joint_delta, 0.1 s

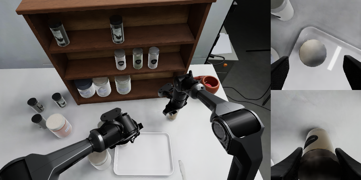R joints 21 117 -83 0 61 -22, 380 -205 68, 0 0 -100, 57 -82 0, 42. L joints -50 100 -74 17 66 -86, 249 45 129, 32 3 -95, 36 -93 9, 74. Camera 9 -3 778, 58 -2 -81, -6 -100 -2

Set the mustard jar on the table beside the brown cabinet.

R500500500500500500458 L502502505489501506501
